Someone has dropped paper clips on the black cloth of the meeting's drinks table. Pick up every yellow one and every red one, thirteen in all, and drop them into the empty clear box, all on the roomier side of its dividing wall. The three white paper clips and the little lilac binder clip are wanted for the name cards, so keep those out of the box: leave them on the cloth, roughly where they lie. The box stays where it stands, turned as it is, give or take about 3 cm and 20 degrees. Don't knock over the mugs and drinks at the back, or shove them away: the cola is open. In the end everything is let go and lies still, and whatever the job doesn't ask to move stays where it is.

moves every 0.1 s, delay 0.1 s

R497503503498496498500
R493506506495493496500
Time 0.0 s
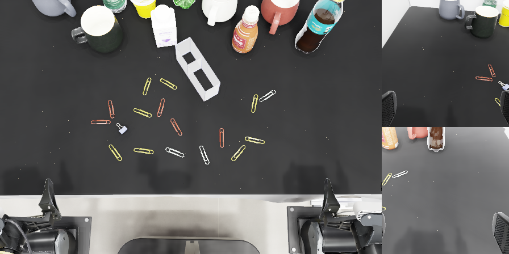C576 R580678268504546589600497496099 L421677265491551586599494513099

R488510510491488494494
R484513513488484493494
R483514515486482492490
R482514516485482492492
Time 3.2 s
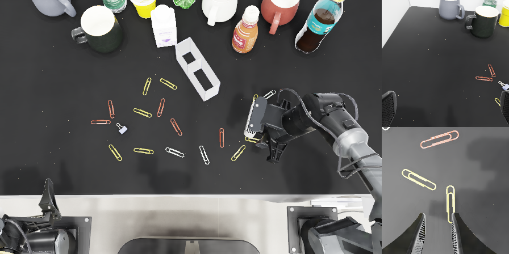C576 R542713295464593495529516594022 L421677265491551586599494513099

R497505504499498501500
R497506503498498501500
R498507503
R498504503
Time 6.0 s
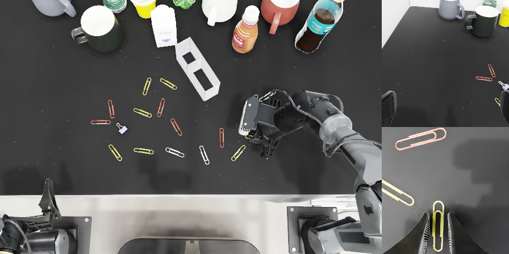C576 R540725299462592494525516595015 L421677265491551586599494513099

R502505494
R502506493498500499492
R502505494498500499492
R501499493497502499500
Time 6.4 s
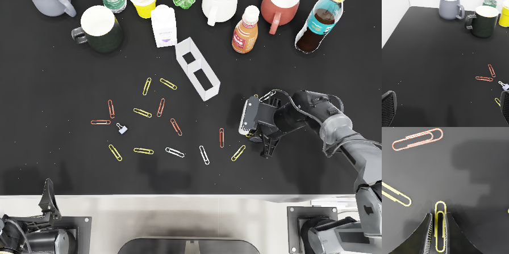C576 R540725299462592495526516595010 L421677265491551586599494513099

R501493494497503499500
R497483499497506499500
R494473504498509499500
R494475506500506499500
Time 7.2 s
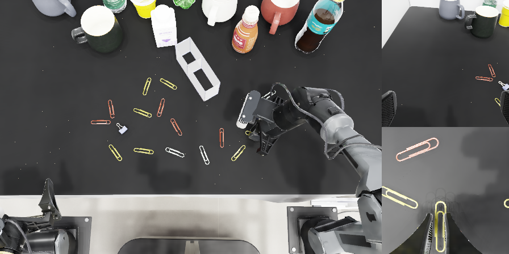C576 R539720299463593495536520591009 L421677265491551586599494513099

R498490503
R499492502
R499496501
hold
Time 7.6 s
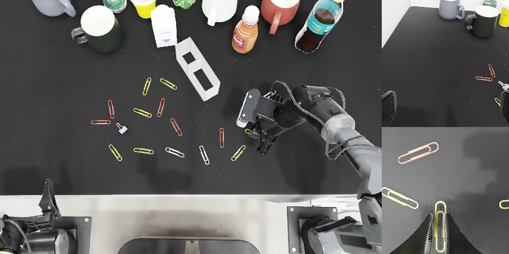C576 R538718300463593496535518592009 L421677265491551586599494513099

hold
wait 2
R497493504500504500500
R494486508500507500500
R489477514500511500500
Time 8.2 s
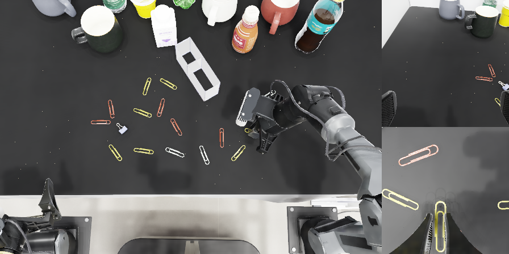C576 R538717301463593496537518591009 L421677265491551586599494513099

R485473519499513500500
R482472522499514500500
R481474523498514500500
R480478524497514499500
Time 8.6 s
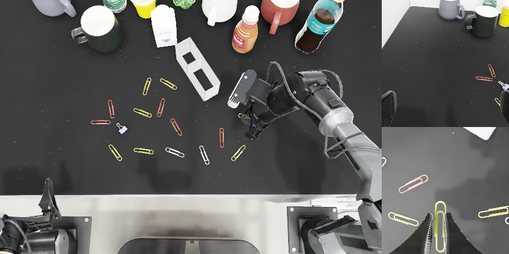C576 R532707308463593503549517586009 L421677265491551586599494513099

R480481524497514499500
R479483526497514499500
R479485527497514499500
R478488528498514500500
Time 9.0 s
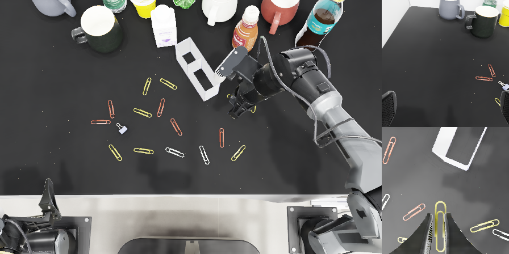C576 R525699317464593508561518577009 L421677265491551586599494513099

R477490529499514500500
R476494530499514500500
R477497529499514500500
R484501522499510500500
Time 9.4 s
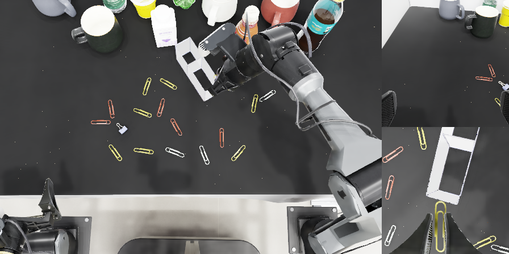C576 R517694325465593512571518568009 L421677265491551586599494513099

R487507518499509500500
R489511515499507499500
R490513514498507499500
R491512513499506500500
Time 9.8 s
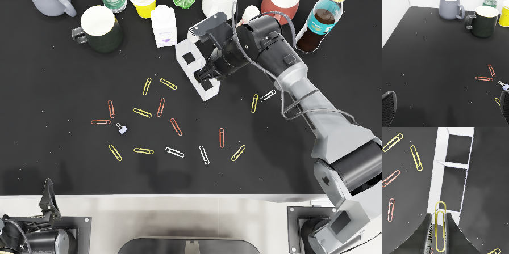C576 R512695332467593515579519559009 L421677265491551586599494513099

R494510510499504500500
R495510508499504500500
R496510507499504499500
R496512507499504499500
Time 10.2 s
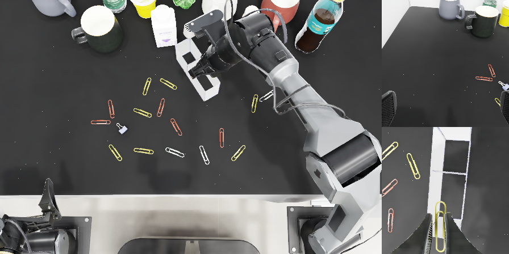C576 R510697334468593515582519554009 L421677265491551586599494513099

R496512506499504499500
R497512506499504499500
R497509506499503500500
R498507505
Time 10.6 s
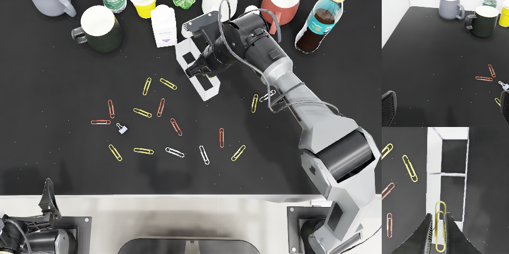C576 R509699335470594515584519551009 L421677265491551586599494513099

R498505504
R499505504
R499504504
R499505504
R499504504
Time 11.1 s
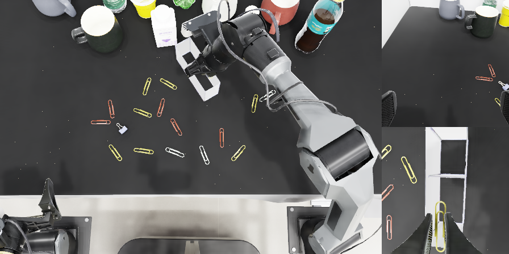C576 R509700335470594515585519550009 L421677265491551586599494513099

R499502503
R500500502
hold
hold
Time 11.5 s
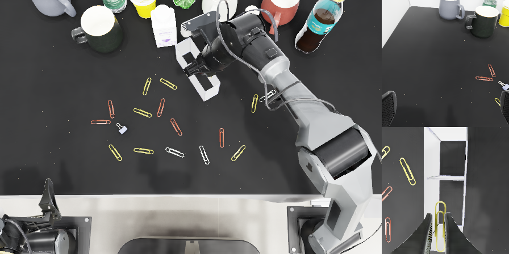C576 R509701336470594515585519550009 L421677265491551586599494513099

hold
hold
R500500500500500500512
R500500500500500500512
R500500500500500500507
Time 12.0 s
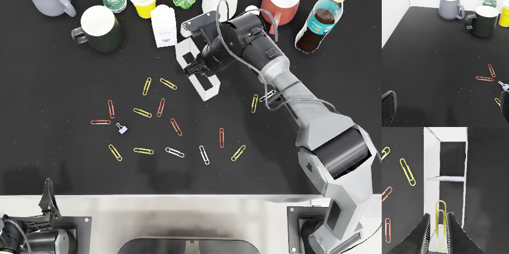C576 R509701336470594515585519550016 L421677265491551586599494513099

hold
hold
hold
R502496493500504500500
